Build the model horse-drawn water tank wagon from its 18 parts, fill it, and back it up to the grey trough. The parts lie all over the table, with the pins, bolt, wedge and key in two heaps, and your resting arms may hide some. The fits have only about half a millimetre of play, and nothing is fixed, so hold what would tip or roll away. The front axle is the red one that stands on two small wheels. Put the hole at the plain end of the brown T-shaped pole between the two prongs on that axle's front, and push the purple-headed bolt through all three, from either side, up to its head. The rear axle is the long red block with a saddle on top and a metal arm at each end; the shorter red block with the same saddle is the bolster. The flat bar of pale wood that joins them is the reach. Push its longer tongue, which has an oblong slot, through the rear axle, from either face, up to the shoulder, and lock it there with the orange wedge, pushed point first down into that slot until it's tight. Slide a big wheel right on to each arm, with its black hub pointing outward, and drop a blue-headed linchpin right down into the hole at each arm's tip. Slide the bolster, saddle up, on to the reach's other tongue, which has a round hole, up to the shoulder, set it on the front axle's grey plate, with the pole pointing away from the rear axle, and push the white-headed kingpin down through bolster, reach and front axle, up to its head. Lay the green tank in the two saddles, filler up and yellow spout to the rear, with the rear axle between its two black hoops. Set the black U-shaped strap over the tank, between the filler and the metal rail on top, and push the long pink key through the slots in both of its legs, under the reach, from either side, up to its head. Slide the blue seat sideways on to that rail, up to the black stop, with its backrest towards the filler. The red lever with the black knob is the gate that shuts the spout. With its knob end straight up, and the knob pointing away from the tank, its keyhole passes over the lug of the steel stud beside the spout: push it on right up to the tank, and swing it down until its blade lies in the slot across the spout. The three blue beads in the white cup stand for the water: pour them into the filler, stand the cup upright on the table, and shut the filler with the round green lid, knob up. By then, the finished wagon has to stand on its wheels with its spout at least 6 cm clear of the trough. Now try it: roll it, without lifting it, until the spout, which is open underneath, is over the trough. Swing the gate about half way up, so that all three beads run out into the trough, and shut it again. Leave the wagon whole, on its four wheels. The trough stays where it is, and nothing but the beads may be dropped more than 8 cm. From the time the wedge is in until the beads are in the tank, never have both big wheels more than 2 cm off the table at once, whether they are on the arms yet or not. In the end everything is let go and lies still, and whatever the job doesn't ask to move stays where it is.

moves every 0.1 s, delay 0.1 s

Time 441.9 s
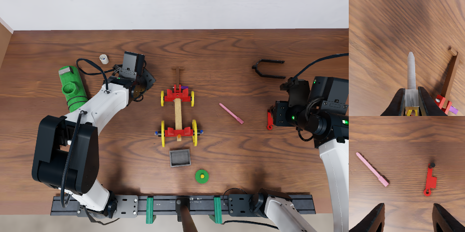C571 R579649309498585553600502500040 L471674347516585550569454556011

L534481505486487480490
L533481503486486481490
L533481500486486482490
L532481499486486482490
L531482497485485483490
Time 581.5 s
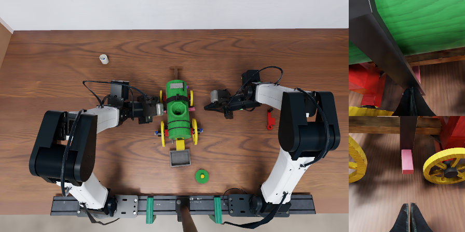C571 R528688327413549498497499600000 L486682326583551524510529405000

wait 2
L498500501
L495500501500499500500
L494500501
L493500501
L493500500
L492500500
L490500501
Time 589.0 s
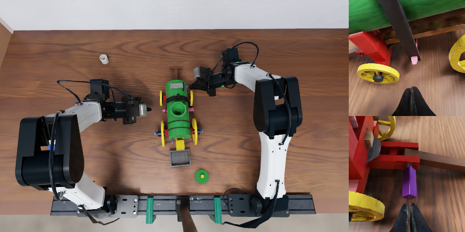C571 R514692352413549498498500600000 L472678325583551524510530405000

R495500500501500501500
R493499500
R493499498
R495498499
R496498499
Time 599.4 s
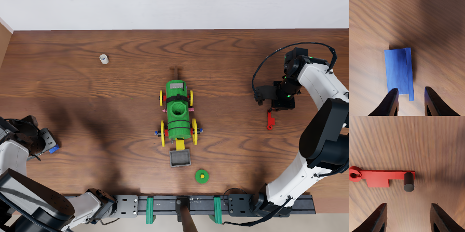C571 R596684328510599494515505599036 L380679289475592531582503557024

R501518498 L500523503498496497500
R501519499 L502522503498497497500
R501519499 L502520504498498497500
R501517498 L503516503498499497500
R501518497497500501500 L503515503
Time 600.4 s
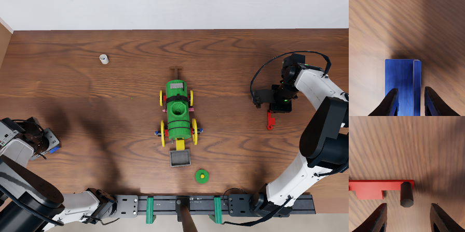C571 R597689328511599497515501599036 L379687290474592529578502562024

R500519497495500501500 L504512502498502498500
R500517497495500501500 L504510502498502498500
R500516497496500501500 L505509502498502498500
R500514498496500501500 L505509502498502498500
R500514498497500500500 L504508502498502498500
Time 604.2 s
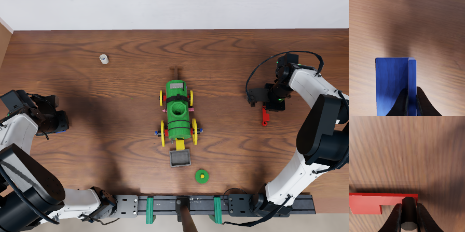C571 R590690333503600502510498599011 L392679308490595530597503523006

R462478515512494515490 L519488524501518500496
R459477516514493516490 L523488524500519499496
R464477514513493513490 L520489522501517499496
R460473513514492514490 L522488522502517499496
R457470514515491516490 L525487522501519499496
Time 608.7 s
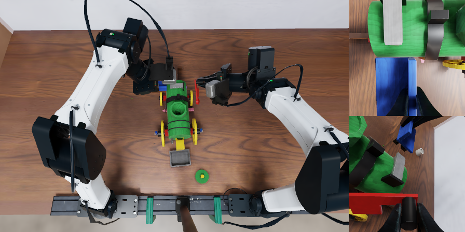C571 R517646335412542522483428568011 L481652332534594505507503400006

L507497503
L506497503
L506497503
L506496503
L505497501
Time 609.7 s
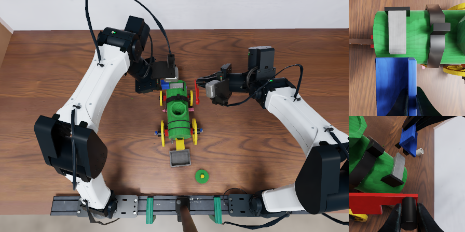C571 R517646335412542522483428568012 L483651333537593505508502400006

L502501500
L505501500
L507501500499500501496
L506501500
L504501501
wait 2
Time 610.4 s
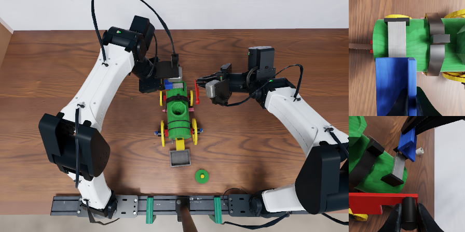C571 R517646335412542522483428568011 L486651334537593505508502400006

hold
hold
hold
hold
hold
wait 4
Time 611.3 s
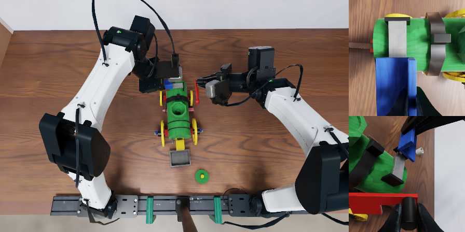C571 R517646335412542522483428568011 L486651334536593505508502400006

hold
hold
hold
hold
hold
L501501500
hold
L501501499499500500496
L501501499
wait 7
L501500500
L502500500
L503500500
L503501500
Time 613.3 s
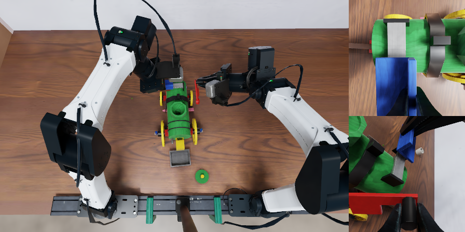C571 R517646335412542522483428568011 L487651333536593504508501400006

L503501500
L503501500
L503500499
hold
hold
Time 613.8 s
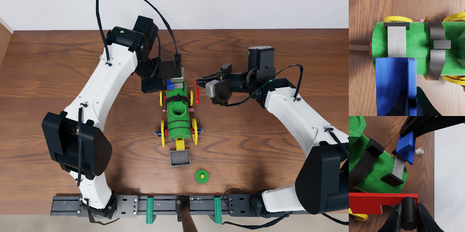C571 R517646335412542522483428568011 L487651333536593504508501400006

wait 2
L502500500
L504500500
L505500500
L506500500
L506500500
L505500500
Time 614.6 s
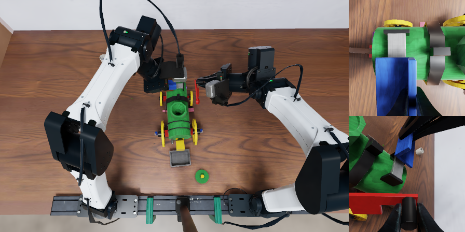C571 R517646335412542522483428568011 L490651333536593504508501400006

L504500500
L503500501
hold
hold
hold
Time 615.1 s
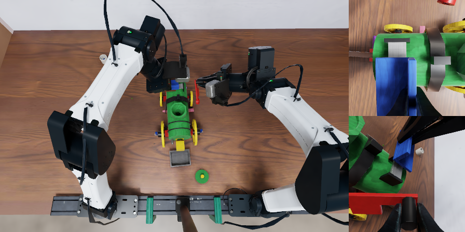C571 R517646335412542522483428568012 L491651333536593504508501400006

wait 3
L499500500500500500514
L499500500500500500514
L499500500500500500510
hold
hold
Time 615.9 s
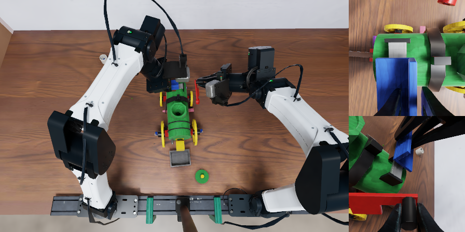C571 R517646335412542522483428568012 L491651333536593504508501400018

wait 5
L494499500
L489498500
L482498500
L476498500
L478498499
L481499495
L483497494
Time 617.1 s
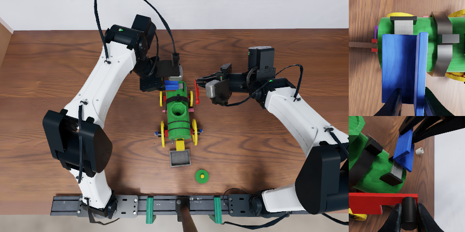C571 R517646335412542522483428568012 L486652335536593504508501400018

L482496493
L483496494
L485495494
L489493494
L488493494
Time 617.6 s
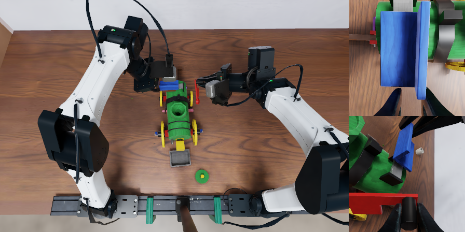C571 R517646335412542522483428568011 L481653334536593503508500400018

L488493493
L487493493
L490493493
L493493494
L495494494
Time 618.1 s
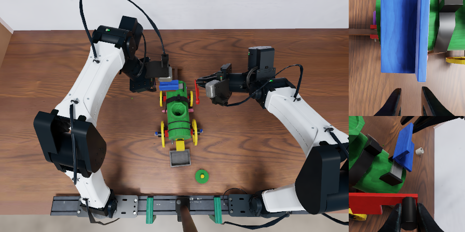C571 R517646335412542522483428568011 L478653334536593503507500400018

L495494494
L495494494
L495494494
L497494496
L499496497
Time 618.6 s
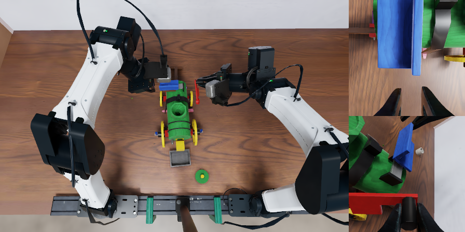C571 R517646335412542522483428568011 L477651333536593504507501400018

L500499498
hold
hold
hold
hold
L500500500500499500482
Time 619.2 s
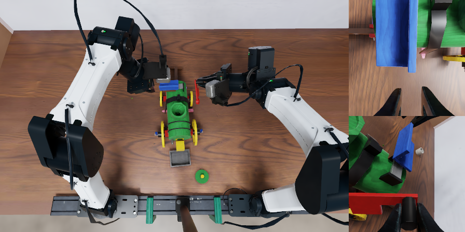C571 R517646335412542522483428568011 L477651333536593504507501400018

L499500500500499500482
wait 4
L504503504
L507507507500501500500
L508509509
L510512512
L509512513
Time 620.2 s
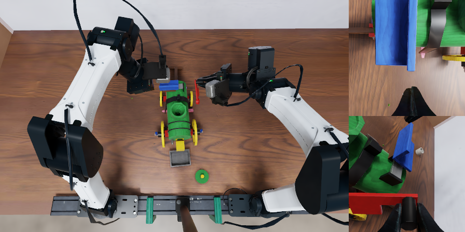C571 R517646335412542522483428568012 L477651333536593504508501400000

L508512512
L507509511
L507507510
L507507510
L507507509
L507507509
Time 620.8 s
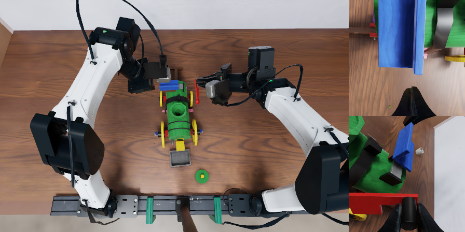C571 R517646335412542522483428568012 L477653335536593504508501400000

L506506506
L506503503
L505500502
L506499501
L507500502
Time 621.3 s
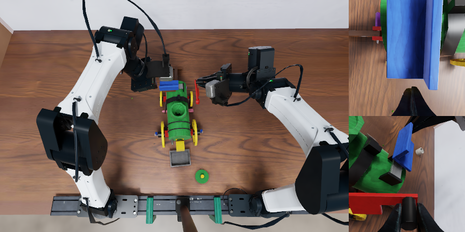C571 R517646335412542522483428568012 L479654336536593503507501400000

L509501501
L510501501
L510500501
L509500502
L506501501
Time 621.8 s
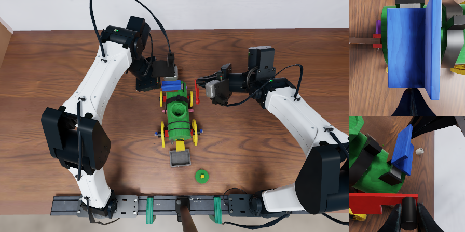C571 R517646335412542522483428568012 L484654336537593503507501400000

L505501501
L506501501
L505501501
L504501501
L504501502
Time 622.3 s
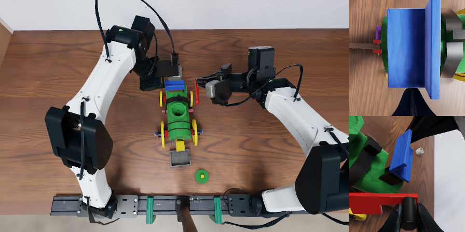C571 R517646335412542522483428568011 L486654336537593503507500400000

L503501502
L502501501
hold
hold
hold
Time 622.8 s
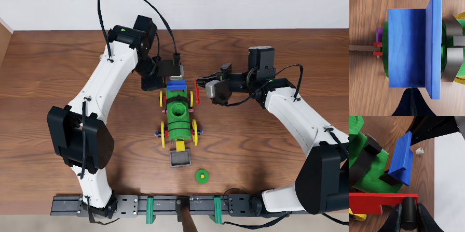C571 R517646335412542522483428568011 L487654336537593503508500400000

hold
hold
hold
hold
L494496500
L489491501
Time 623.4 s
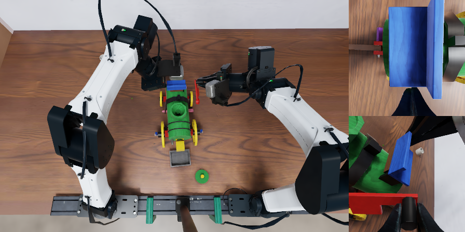C571 R517646335412542522483428568011 L487654337536593503508501400000

L485479500500499500500
L483471498
L484470500499495500500
L487473499498492501500
L494484497495487502500
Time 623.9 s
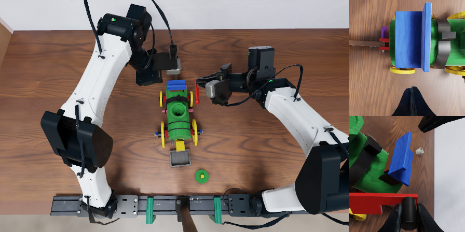C571 R517646335412542522483428568011 L484643336536593505510501400000

L499492495493482503500
L501498493492477504500
L502500492491475505500
L503500489491474504500
L502498489491473504500
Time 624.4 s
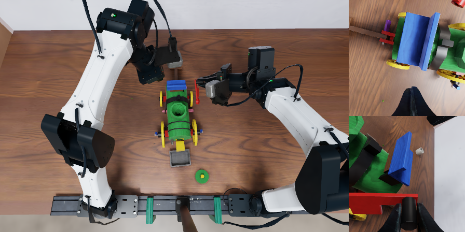C571 R517646335412542522483428568011 L485641335531595506534495406000

L500497488492472504500
L500497488493471504500
L500496487494471504500
L500494487495471504500
L500491486497471503500
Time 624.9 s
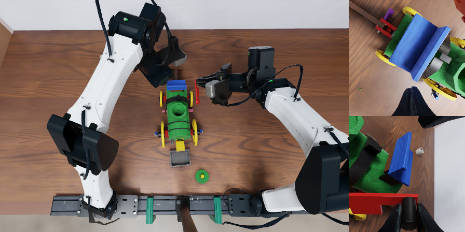C571 R517646335412542522483428568012 L487643332523597505563489423000

L499491487498471503500
L499491486498471503500
L499492486498471503500
L499494486499471503500
L498494487500470503500
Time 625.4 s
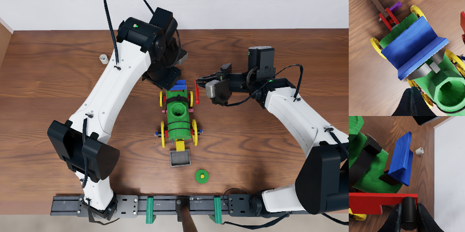C571 R517646335412542522483428568011 L489642328518598509583490445000

L498493486501470503500
L497493486502470503500
L498494485503470502500
L498495484504470502500
L498496483507471503500
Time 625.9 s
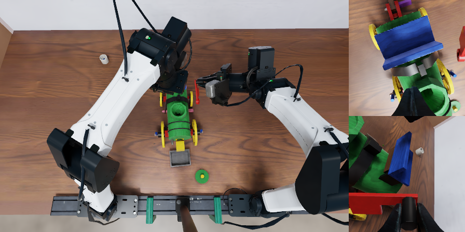C571 R517646335412542522483428568011 L493642323512598515597492475000

L498496481508471503500
L498498478512474504500
L497499479515478504500
L493498483512483504500
L490498486512487504500
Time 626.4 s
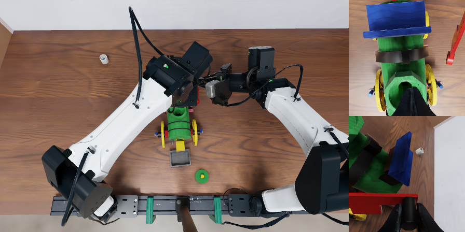C571 R517646335412542522483428568011 L499644314503595530600496502000

L489500489512491504500
L490500488511494505500
L489499489509496505500
L489498492509496504500
L488497494507497503500
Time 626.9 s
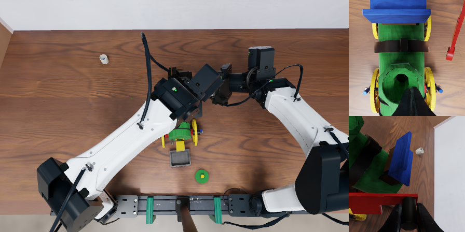C571 R517646335412542522483428568012 L500646310499591540600498507000

L489497494507498503500
L490499493507499503500
L490500491507499504500
L489498493506499503500
L488496497505498503500
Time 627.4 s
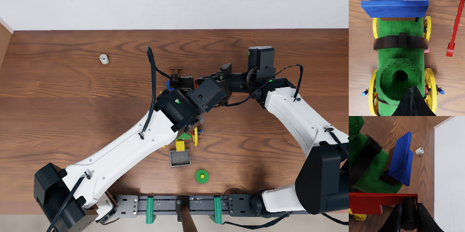C571 R517646335412542522483428568011 L501647308497589546600500506000

L488495498503498502500
L489496498503498502500
L489496497502499502500
L491497498
L494498499
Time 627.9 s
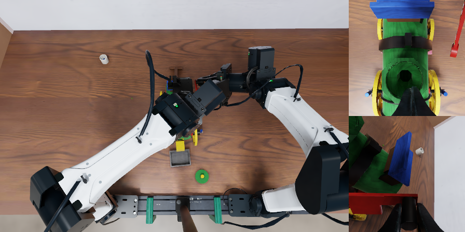C571 R517646335412542522483428568012 L499645308496587548600500508000

L496501499
L497502499
L498501499
hold
hold
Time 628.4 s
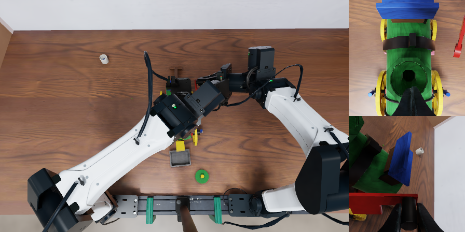C571 R517646335412542522483428568011 L498646308495587548600501508000

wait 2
L500500500500500500540
L500500500500500500540
L500500500500500500540
L500500500500500500537
L500500500500500500528
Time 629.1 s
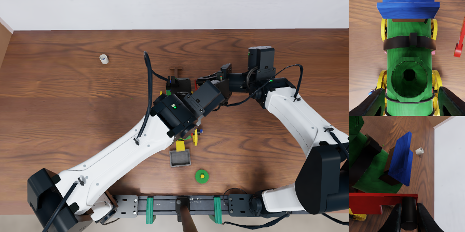C571 R517646335412542522483428568012 L498646308495587548600502508066

L500500500500500500510
hold
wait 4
L499509503
L498516505
L499518505500500499500
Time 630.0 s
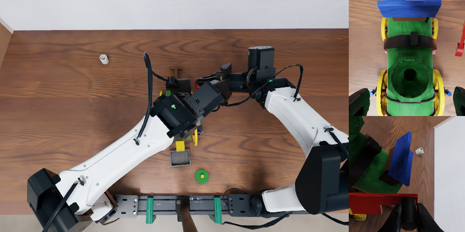C571 R517646335412542522483428568012 L498648308495587548600502508076

L499516506
L499514506
L499513506
L499510505
L500509505
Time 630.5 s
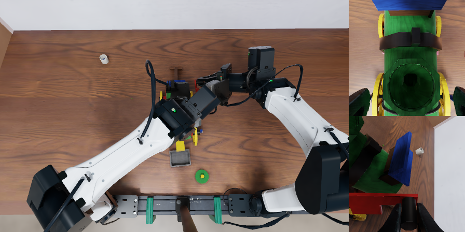C571 R517646335412542522483428568011 L497653309495587549600502508076

L501510505
L501511505
L500511505
L501511505
L501511505
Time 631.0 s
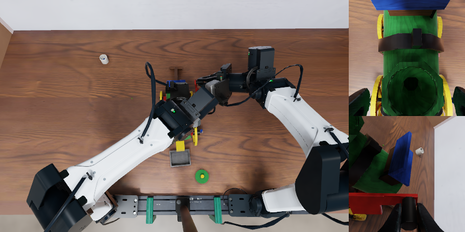C571 R517646335412542522483428568012 L497654309495587550600501508076

L501511504
L501511504
L501510503
L501509503
L501509504
L501509504
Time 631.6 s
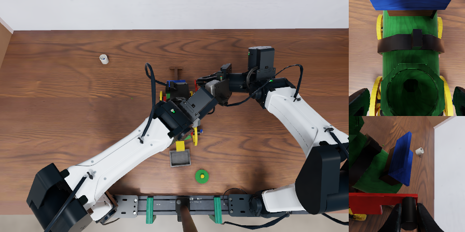C571 R517646335412542522483428568012 L497655310496587550600500508076

L501509502
L501507501
L501504500
hold
hold
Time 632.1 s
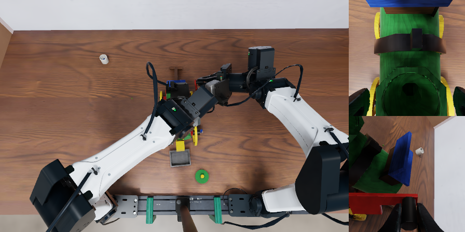C571 R517646335412542522483428568012 L498657310496587548600501508076

hold
L499500500501499500460
L499500500501499500460
L499500500500499500481
L500499500500500500486
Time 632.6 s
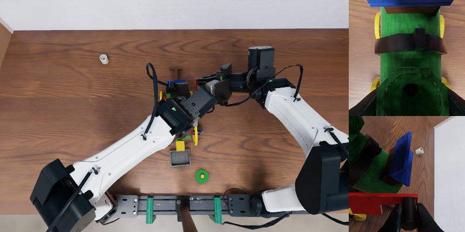C571 R517646335412542522483428568012 L497657311495587548600501508052

L500499500500500500485
L500499500500500500485
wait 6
L501499506
L501499511
L501499517500501500490
L500499520
L500499519
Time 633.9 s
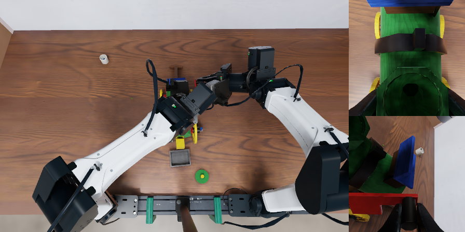C571 R517646335412542522483428568012 L497657314495587548600501508052

L501499517
L501499515
L501499514
L501499513500501499490
L500499513
